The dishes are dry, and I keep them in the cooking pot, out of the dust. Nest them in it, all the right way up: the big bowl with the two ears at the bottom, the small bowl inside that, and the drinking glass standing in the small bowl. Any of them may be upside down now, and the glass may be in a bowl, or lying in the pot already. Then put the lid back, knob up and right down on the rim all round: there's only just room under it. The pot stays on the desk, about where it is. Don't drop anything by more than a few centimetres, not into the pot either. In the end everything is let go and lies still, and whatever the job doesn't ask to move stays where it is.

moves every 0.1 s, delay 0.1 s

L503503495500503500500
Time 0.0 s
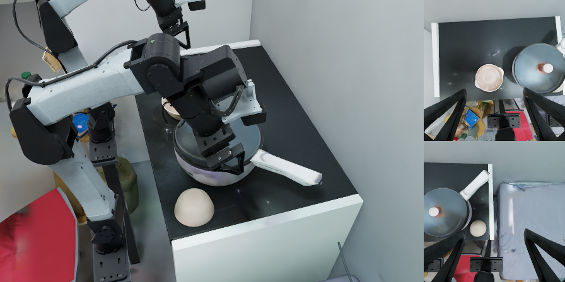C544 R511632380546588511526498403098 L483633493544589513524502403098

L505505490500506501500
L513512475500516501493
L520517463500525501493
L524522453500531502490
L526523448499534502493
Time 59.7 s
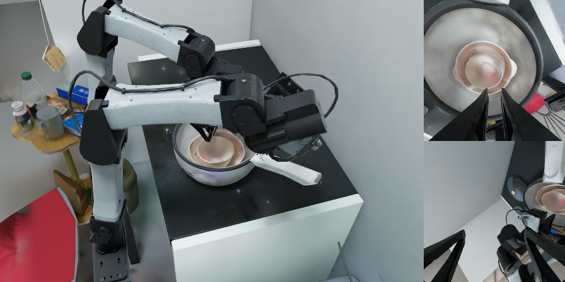C544 R534620407525535590442580485098 L501673438512599498464503407026

L492486578500467490514
L490492581501465490510
L489497578502466491513
L488498576502466492509
L487500576503466494514
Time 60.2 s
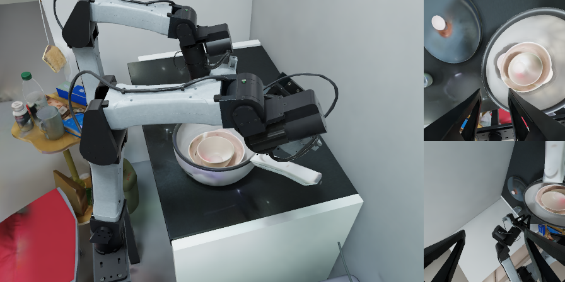C544 R534620407525535590442580485098 L500669469524597505508503400049

L487501578503465494510
L486504579503465495514
L485506580503465495510
L485509576503467497513
L485515573502469499509
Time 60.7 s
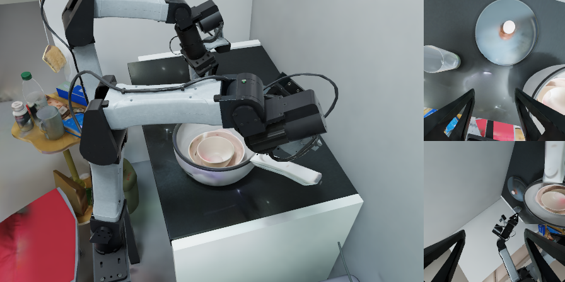C544 R534620407525535590442580485098 L497669501528594520554502416072

L487518573502471500513
L489515577503471498509
L491509575504473497512
L491507570504475497508
L493504554504481497507
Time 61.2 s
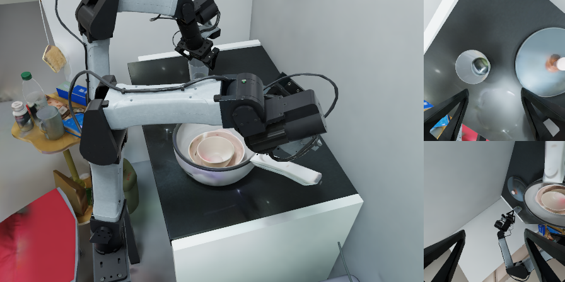C544 R534620407525535590442580485098 L493678533519593531583501445094

L495502541504485498500
L497498524503491499500
L499496516503495499500
L499495511503497499500
L499495510503497500500
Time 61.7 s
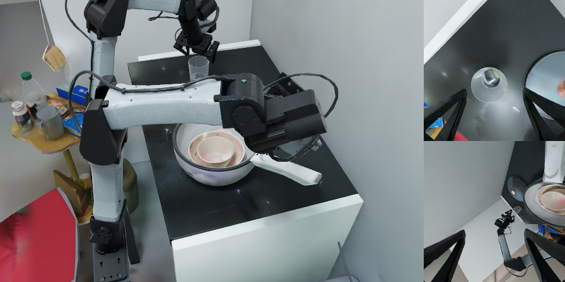C544 R534620407525535590442580485098 L492680541517593534589501454097

L498496509502497500500
L498496509502498500500
L497497506
L498499504
L500499502
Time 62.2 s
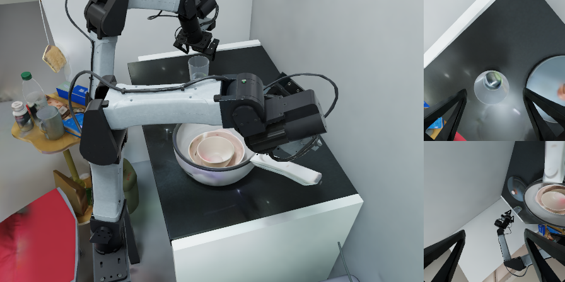C544 R534620407525535590442580485098 L492679543517592536590501456097

hold
hold
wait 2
L498507500
L496515501
L495526500
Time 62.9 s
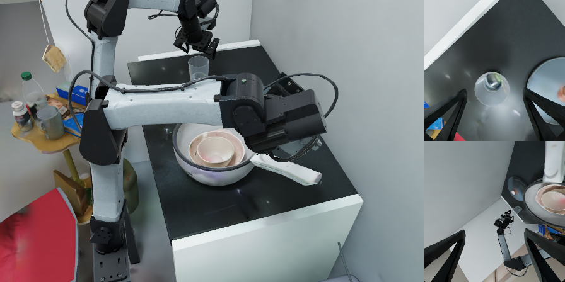C544 R534620407525535590442580485098 L492679545518591537590500456097

L491539495498500503500
L492542493497501503500
L493539492497501504500
L494531493497501503500
L494525494497501503500
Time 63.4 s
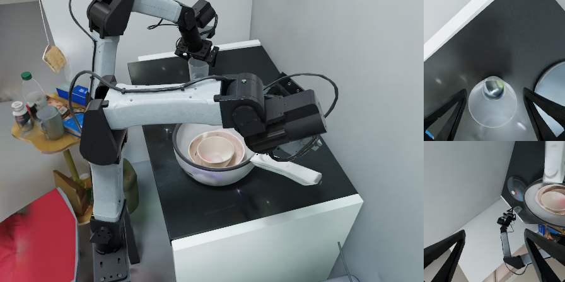C544 R534620407525535590442580485098 L492689546519590539590500457097

L494518493498501503500
L494514493498501503500
L494512493498501503500
L494511493498501502500
L495511493498501502500
L494511493498501502500
